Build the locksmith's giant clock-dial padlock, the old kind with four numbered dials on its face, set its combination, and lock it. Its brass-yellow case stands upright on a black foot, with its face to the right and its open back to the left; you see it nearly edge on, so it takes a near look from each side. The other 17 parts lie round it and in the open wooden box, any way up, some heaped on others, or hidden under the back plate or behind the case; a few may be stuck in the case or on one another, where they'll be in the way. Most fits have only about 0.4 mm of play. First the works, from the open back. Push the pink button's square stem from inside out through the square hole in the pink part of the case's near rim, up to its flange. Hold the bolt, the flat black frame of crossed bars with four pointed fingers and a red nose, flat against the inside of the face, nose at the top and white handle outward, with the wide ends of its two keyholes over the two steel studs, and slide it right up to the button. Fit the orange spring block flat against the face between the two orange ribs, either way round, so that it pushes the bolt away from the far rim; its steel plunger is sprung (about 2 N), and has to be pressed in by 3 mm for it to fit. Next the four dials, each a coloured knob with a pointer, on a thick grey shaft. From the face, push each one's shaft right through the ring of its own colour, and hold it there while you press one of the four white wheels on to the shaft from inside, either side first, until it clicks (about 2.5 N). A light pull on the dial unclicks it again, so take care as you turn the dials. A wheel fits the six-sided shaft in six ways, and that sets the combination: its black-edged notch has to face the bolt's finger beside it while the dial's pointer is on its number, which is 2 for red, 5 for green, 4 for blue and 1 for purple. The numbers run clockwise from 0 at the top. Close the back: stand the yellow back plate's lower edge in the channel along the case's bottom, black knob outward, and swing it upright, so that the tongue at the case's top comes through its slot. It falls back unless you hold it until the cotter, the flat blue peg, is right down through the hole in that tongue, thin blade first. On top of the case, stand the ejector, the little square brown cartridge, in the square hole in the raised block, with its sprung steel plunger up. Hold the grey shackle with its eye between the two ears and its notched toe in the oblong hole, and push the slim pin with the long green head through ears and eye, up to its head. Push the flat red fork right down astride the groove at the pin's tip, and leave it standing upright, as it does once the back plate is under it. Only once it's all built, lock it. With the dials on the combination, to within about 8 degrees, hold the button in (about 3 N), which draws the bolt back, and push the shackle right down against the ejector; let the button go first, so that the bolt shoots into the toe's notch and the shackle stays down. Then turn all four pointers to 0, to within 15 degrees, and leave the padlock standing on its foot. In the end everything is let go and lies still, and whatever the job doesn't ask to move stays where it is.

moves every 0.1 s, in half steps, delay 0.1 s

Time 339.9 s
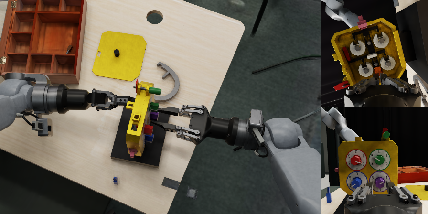C567 R497738341402500520520501598031e585692251 L493731347600501497500596527004e389668291

hold
L488500501
L478500503
L470502507
L472502507
L478498507492492504500
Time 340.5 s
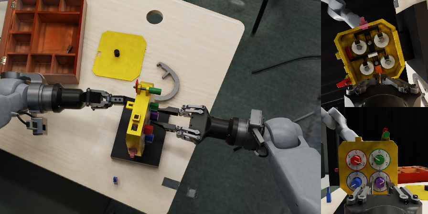C567 R497738341402500520520501598031e585692251 L489731347600500496501596526004e388667291

L482494505486486507500
L486490497478484507500
L492488494470482509500
L496486492468482509525
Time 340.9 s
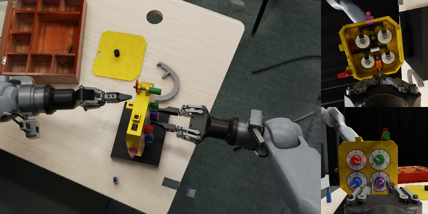C567 R497738341402500520520501598031e585692251 L485730350600505507494599514004e383661288

L498482490468482509525
L500484490468482509518
L500482490468484511505
L502482490468484509500
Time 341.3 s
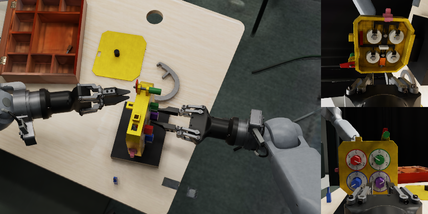C567 R497738341402500520520501598031e585692251 L484727350597516519486598489028e376650283

L502480492468484509500
L502484490466486510500
L502480492466488510500
L502480494464490508500
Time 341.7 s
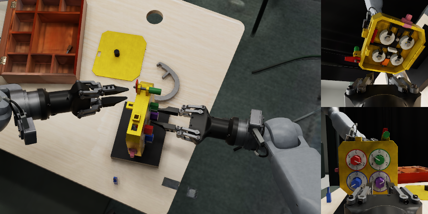C567 R497738341402500520520501598031e585692251 L483725350592531526481590460028e373639280

L502478496464492506500
L500480496464494506500
L500478498464494506500
L500478500464496504500
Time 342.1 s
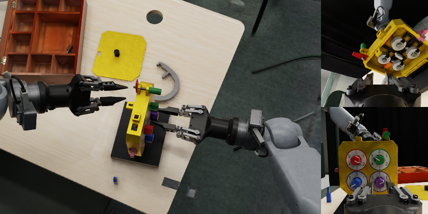C567 R497738341402500520520501598031e585692251 L483722349589540522480577439028e371634278

L500480500464496502500
L498480502466498498500
L496482504466500498500
L494484506464502494500
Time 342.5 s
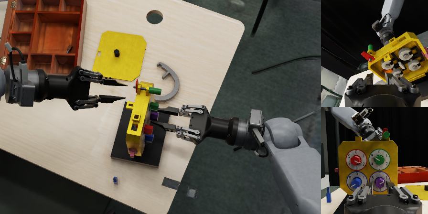C567 R497738341402500520520501598031e585692251 L483718348589545511482557420028e371633278

L494482506464502492500
L494484506465502490500
L496484508467502489500
L494486506467504487500
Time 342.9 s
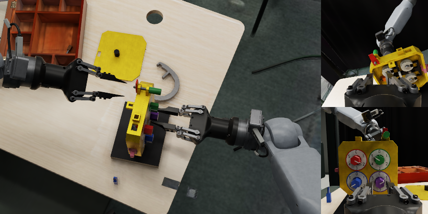C567 R497738341402500520520501598031e585692251 L483714347592538496483532407028e374640281

L494484506467504483500e515554513
L494488508467504483500e519562513
L494490506467504481500
L494488506469504479500
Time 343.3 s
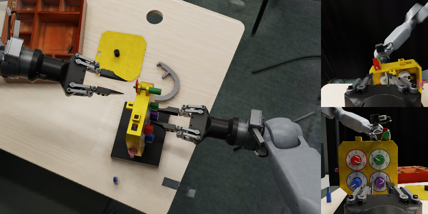C567 R497738341402500520520501598031e585692251 L483711347595526485481513403028e377649284

L496488506469504479500
L500494506483502489500
L504498506
L506496502
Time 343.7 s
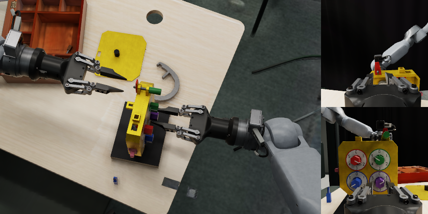C567 R497738341402500520520501598031e585692251 L483709347597512479479500402028e381657287

L510496500
L508498498
L504498498
hold
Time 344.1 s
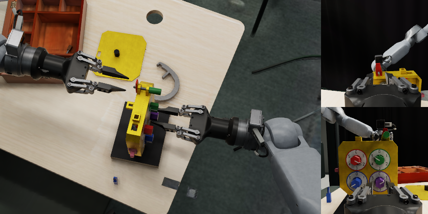C567 R497738341402500520520501598031e585692251 L484708347597512480480500402028e381657287

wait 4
L504500500498500500500
L508502498
L510500498496500500500
L510502498
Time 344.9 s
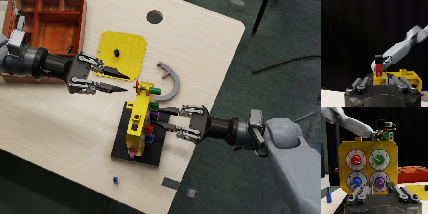C567 R497738341402500520520501598031e585692251 L485708347597512480480499402028e381657287

L510502498496500500500
L510502496
L510500496496500502500
L510502498
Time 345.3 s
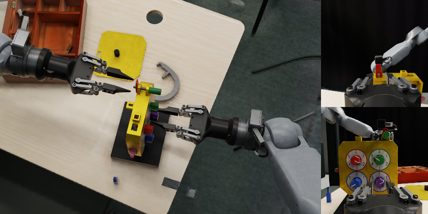C567 R497738341402500520520501598031e585692251 L487708346597512480480496402028e381657288

L510500498
L510502498496500500500
L506502496
L506502498
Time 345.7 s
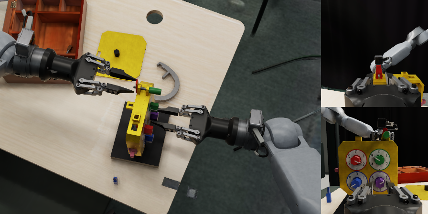C567 R497738341402500520520501598031e585692251 L489709346597513479480494402028e381657288

L508502498
L508502498498500500500
L504500498
hold
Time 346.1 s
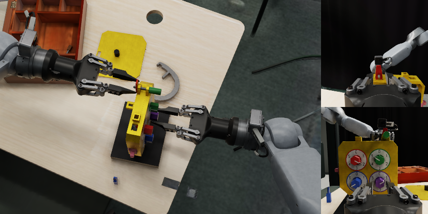C567 R497738341402500520520501598031e585692251 L490709346597513479480493402028e382658288

hold
hold
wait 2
L500500500500500500471
L500500500500500500471
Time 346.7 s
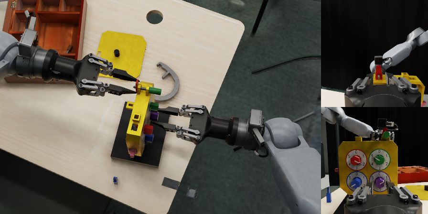C567 R497738341402500520520501598031e585692251 L490709346597512479480493402023e382658288

L500500500500500500482
L500502498500502500485
L500500498500502500485
L500500498500500500485
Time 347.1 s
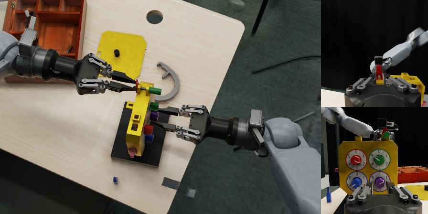C567 R497738341402500520520501598031e585692251 L490709346597512479480493402015e382658288

hold
hold
hold
hold
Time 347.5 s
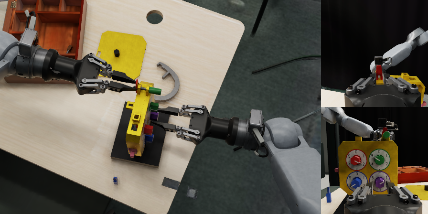C567 R497738341402500520520501598031e585692251 L490709346597512479480493402015e382658288

L500498500
L500494500
L500492500
L500490500
L500488500
L500488500
L500488500
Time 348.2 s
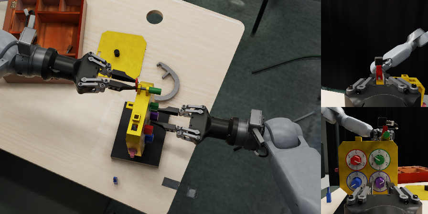C567 R497738341402500520520501598031e585692251 L490707346597512479480493402015e381657288

L500488500
L500490500
L500490502
L500488504
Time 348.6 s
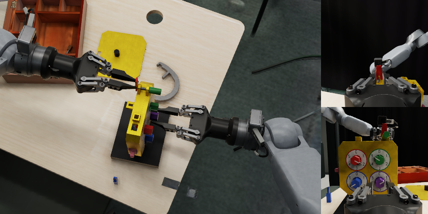C567 R497738341402500520520501598031e585692251 L490706346597512479480492402015e381656288

L500488504
L500492502
L500496502
L500498504
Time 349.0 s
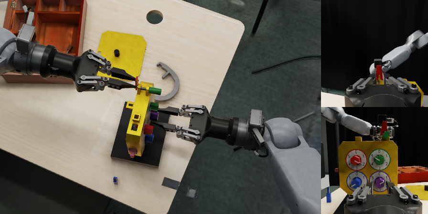C567 R497738341402500520520501598031e585692251 L490704346597512479480493402015e381656288

L500498504
L500498504
L500498504
L500498504
L500498504
L498498502
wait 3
L486500501
L476500501
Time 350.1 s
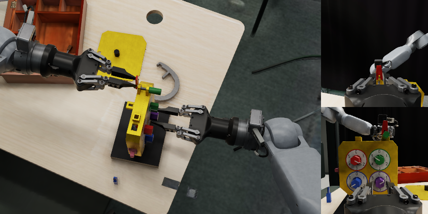C567 R497738341402500520520501598031e585692251 L489704346597512479479493402015e380655287

L474502503
L478510497499488512490
L479516489497476522490
L487510479497486516490
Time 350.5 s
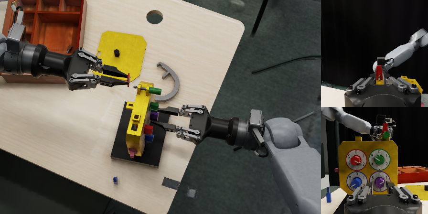C567 R497738341402500520520501598031e585692251 L485705348597517486487492401015e378650285

L495512470497488516490
L491518478497480524490
L491510476499488518490
L497510472499490518490
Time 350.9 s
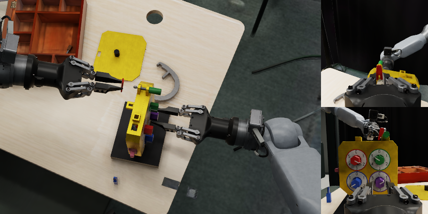C567 R497738341402500520520501598031e585692251 L482707345595531498501490401015e372635279

L491520476497482526490
L495510476497488518490
L499512470497492518490
L491520474497486526490
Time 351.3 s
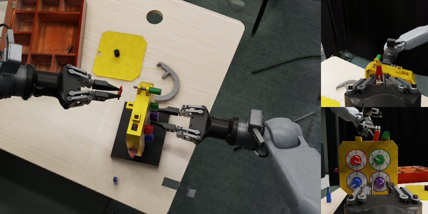C567 R497738341402500520520501598031e585692251 L480710342589544507513490401015e370625274

L495510478499490520490
L497510474497492520490
L491516476495488526490
L497506478497492520490
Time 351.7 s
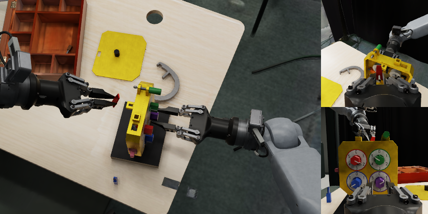C567 R497738341402500520520501598031e585692251 L478714339579559514524491403015e370617271

L499506478499494520490e506470496
L491512478497492526490e506472496
L495510476497496522490
L497510478497496520490
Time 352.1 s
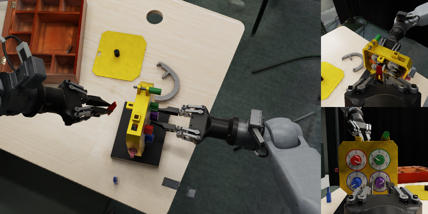C567 R497738341402500520520501598031e585692251 L475716335566573517531494405015e371611269

L491516478495494524490
L495512476495496522490
L495512478495500520490
L491516478495500522490
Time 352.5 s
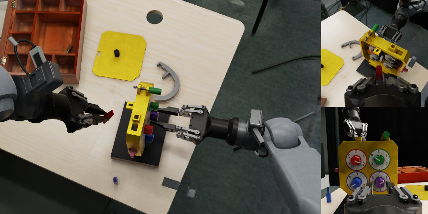C567 R497738341402500520520501598031e585692251 L472720331552584516536496407015e371612270

L491516478495498524490
L499508484497500514490e507504518
L501508488496502510490e507504522
L487520487495502518490
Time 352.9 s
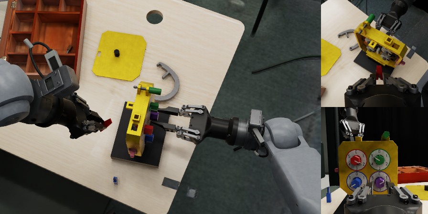C567 R497738341402500520520501598031e585692251 L471722328541590514537497407015e371614273

L489522482493504520490
L489518482495504518490e544434552
L489522486497506516490e544446548
L485526487495508516490
